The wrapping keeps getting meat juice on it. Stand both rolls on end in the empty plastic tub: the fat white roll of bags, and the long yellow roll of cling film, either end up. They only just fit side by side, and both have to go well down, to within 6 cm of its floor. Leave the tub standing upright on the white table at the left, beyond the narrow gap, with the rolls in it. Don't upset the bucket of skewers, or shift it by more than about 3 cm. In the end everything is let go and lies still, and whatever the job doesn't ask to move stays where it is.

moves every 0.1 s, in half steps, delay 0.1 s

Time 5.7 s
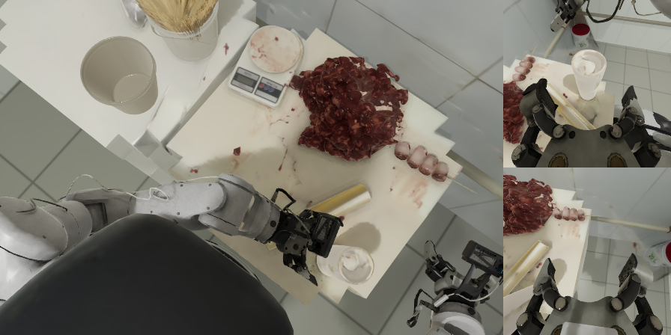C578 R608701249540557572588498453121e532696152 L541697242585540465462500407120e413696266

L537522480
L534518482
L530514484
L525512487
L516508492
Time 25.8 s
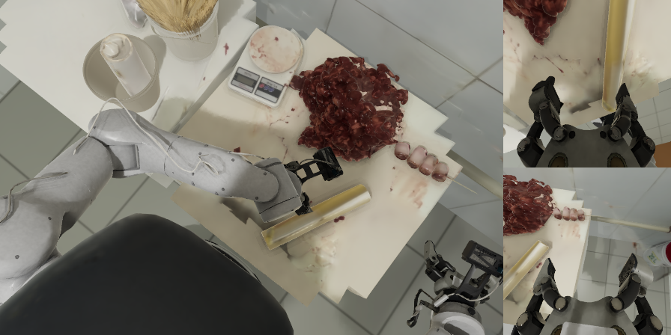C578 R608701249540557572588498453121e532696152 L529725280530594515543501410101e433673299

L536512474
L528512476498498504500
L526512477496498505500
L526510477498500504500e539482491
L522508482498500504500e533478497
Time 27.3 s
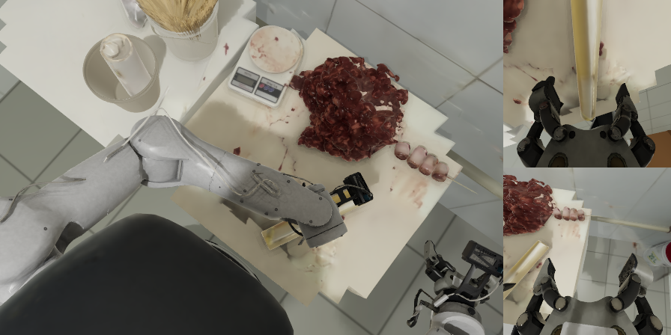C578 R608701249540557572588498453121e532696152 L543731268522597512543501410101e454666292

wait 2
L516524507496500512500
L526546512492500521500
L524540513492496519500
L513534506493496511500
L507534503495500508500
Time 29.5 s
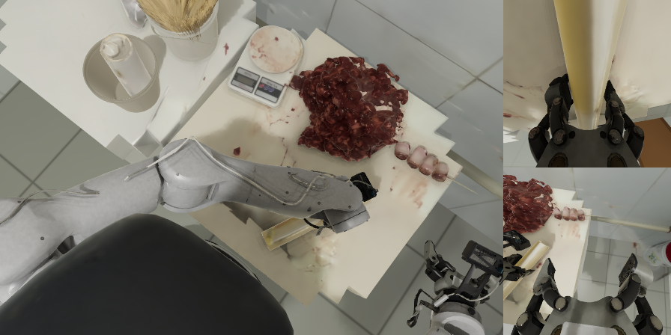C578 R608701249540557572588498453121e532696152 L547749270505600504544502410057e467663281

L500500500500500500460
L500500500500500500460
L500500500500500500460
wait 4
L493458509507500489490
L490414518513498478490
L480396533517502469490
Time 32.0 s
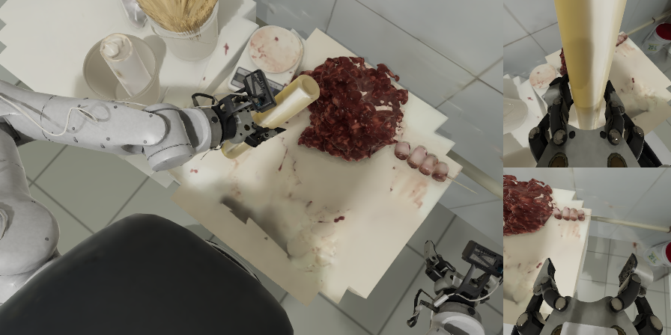C578 R608701249540557572588498453121e532696152 L512681317581547536539504408057e380651305

L433448559512498477490
L438458544510496482490
L442466532509498483490
L466476520506498490490
L462482518504496491490
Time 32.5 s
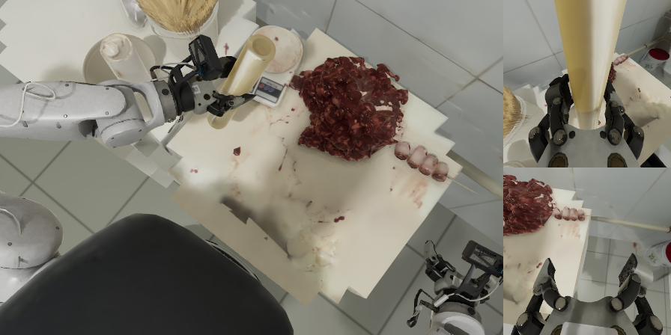C578 R608701249540557572588498453121e532696152 L497670330588527540540504409057e362632297

L450470521507496484490
L435470527508494486490
L458484516505496492490
L459484513504496491490
L446474516505494485490
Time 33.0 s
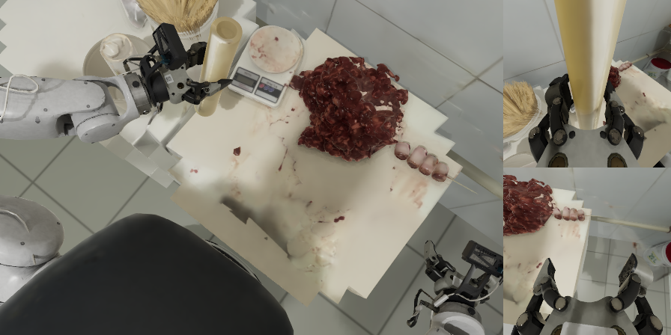C578 R608701249540557572588498453121e532696152 L486663335589515544544504410057e358618291

L434472526507492484490
L458484516504496491490
L455484518503494493490e502458485
L444474515504494488490e504450479
L432472519506492487490
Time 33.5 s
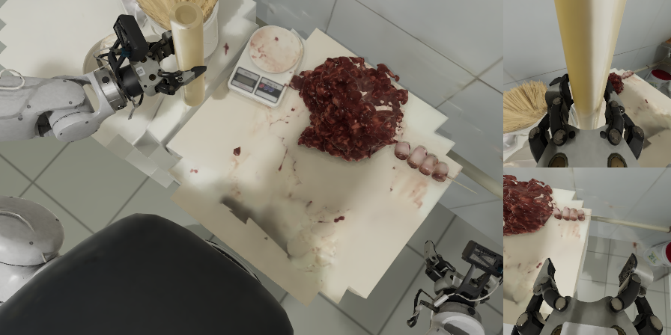C578 R608701249540557572588498453121e532696152 L473657339587503548548502413057e357607286

L457486514505494492490
L455488511504492495490
L441478507506492490490
L428476508506490490490
L428478508505488492490
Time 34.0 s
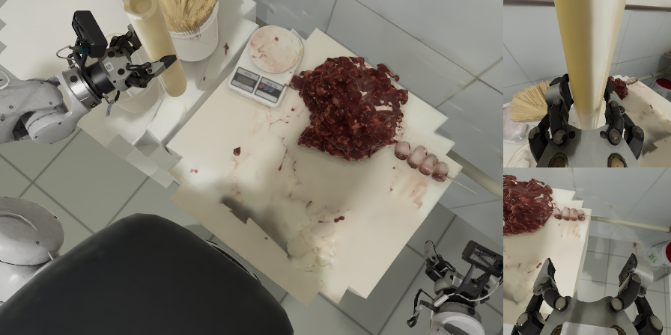C578 R608701249540557572588498453121e532696152 L459652342584494554554501416057e357598281

L427478506505486492490
L434480502503488493490
L458488500502492496490
L466488502502494496490
L466486502503494493490
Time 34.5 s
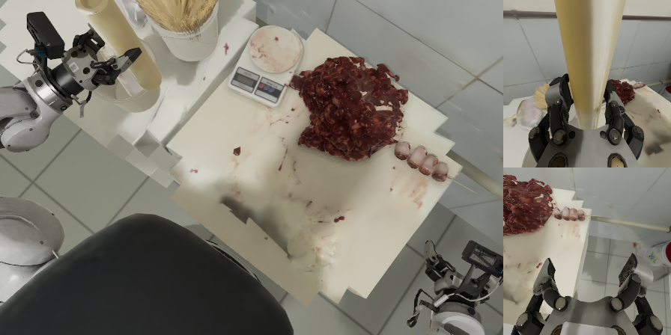C578 R608701249540557572588498453121e532696152 L444648343578488561561500421057e358591275

L464486503504494495490
L470488501
L478490502502496499490
L482490501
L484490500502496496490
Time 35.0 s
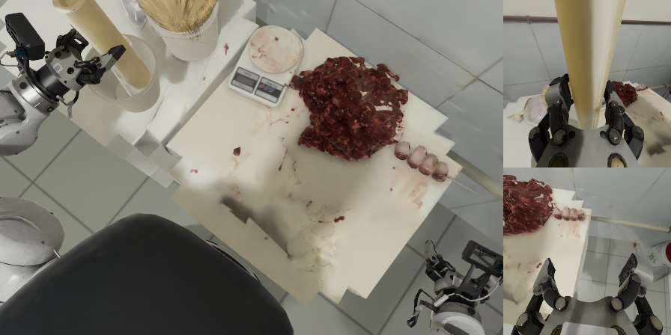C578 R608701249540557572588498453121e532696152 L438647343576486564564500423057e359589273

L487490501
L487492501
L487490501
L487492501503498498490e491506485
L491492501e490508487
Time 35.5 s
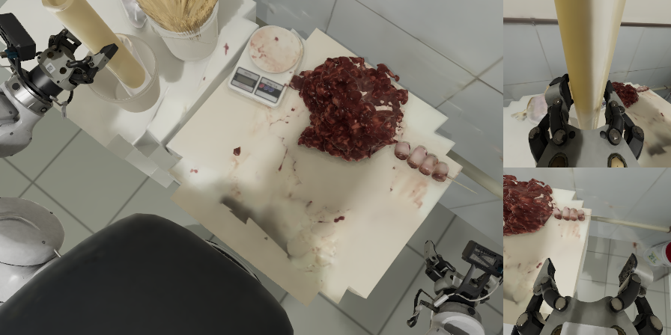C578 R608701249540557572588498453121e532696152 L435646343575485565565499424057e359588272

L497494502
L501494502
L500496500
L500494500
L500494500
L500496500
hold
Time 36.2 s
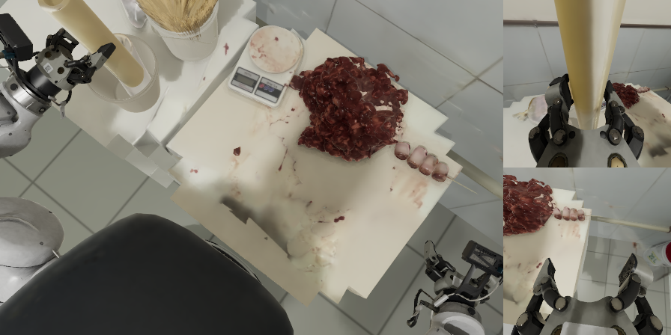C578 R608701249540557572588498453121e532696152 L434645343574484565566499425057e358589270

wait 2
L470498509498500501490
L442498516497500502490
L424500522497498507490
L426502521497498507490
L424502522497498507490e493500476
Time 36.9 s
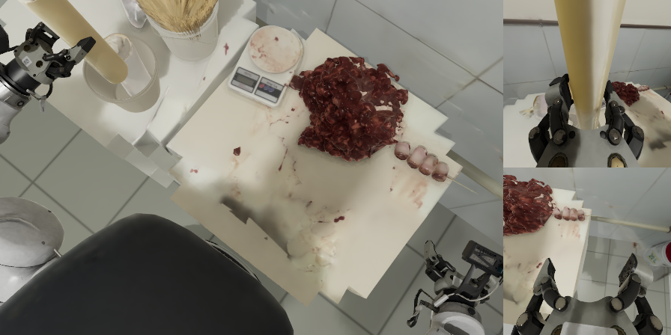C578 R608701249540557572588498453121e532696152 L424644346575485565565498424057e358587268

L426502521496498505490e487506475
L433512521498498504490
L443528522499498505490
L475554520496498505490
L500570516496500505490e480548526
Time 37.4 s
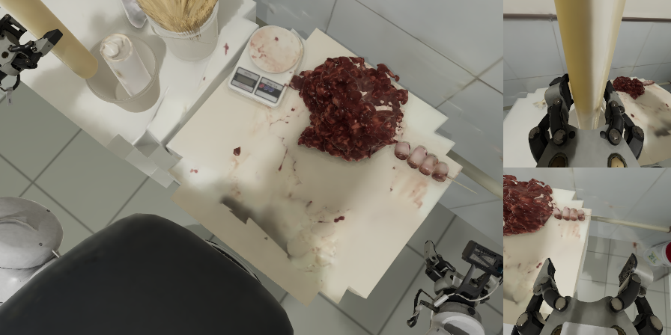C578 R608701249540557572588498453121e532696152 L408648351574490566566500425057e356589267

L510554508e482538513
L512546512497500502490
L515558517496498505490
L514550512
L512552512493500504490
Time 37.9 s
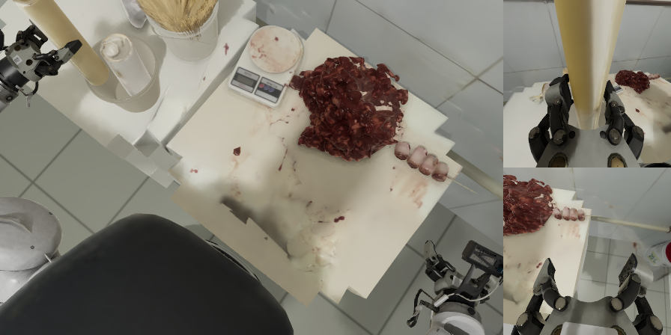C578 R608701249540557572588498453121e532696152 L411662354575494566566500425057e353598273

L514564515492500507490
L512552512494500506490
L512548512494500506490
L513552513493500509490
L514550512492500507490
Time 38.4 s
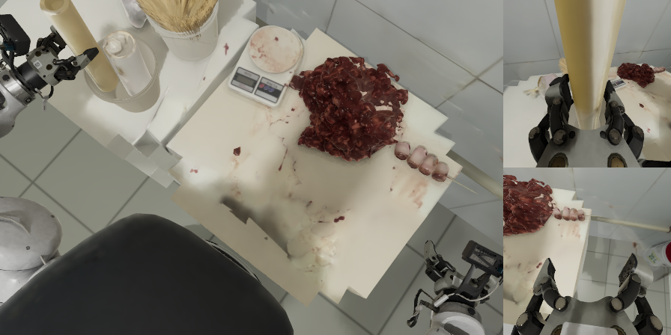C578 R608701249540557572588498453121e532696152 L415675357575501566566499425057e353605279

L507528508
L506524506497500502490
L506526506498500504490
L506526506
L504522507498500504490
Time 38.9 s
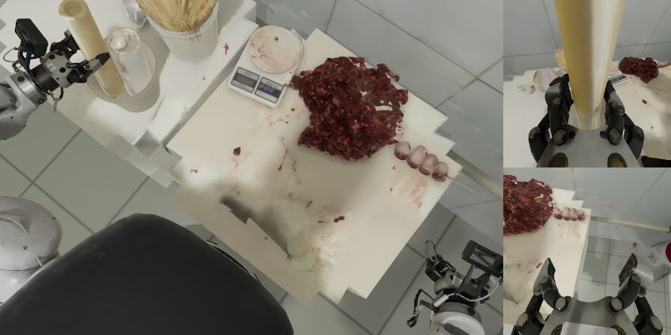C578 R608701249540557572588498453121e532696152 L417682359575506566566499425057e354609282

L503520505
L502516503
L502514503497500502490
L502514503
L502512503
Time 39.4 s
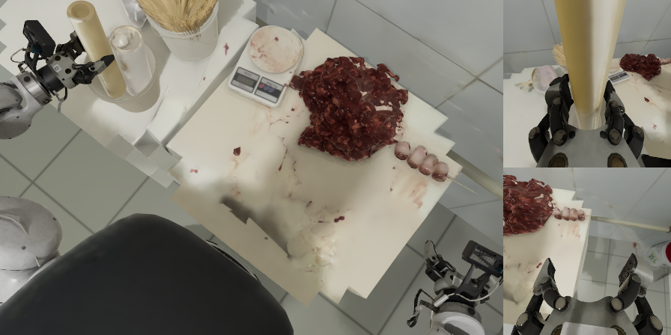C578 R608701249540557572588498453121e532696152 L418686360575508566566499425057e354611284

L504512502
L501508502
L498506501
L498504501
L497504499
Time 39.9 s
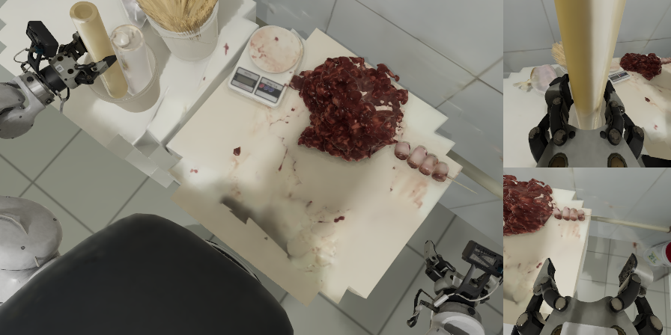C578 R608701249540557572588498453121e532696152 L418688360575509566566499425057e354613284

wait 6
L500504500498500501490
L501510502
L503512501
L502510499
L500510500
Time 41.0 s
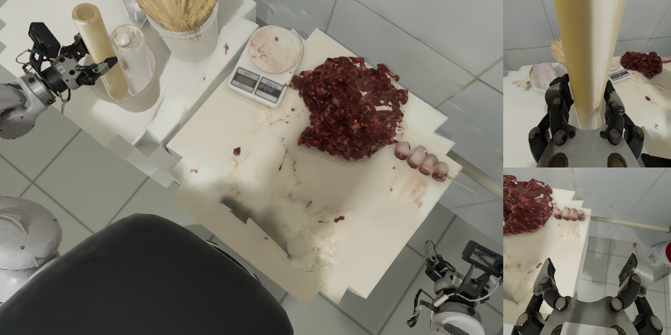C578 R608701249540557572588498453121e532696152 L418689360575510566566499425057e354614285

L501510502
L501512502
L500508500
L500510500499500503490
L500510500
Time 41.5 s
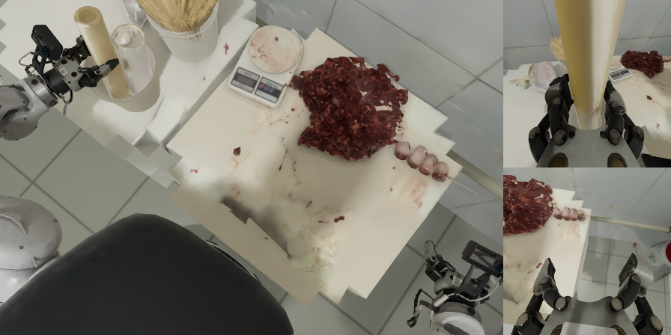C578 R608701249540557572588498453121e532696152 L418692360575510566566499425057e355615286

L503512501
L503510501
L502510499
L499510498
L499512498
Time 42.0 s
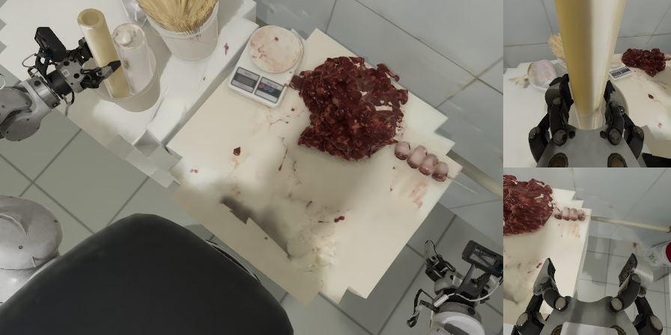C578 R608701249540557572588498453121e532696152 L418694361574511566566499425057e355617287

L500510500
L502510499
L502510499
L501512497502500499490
L501508497
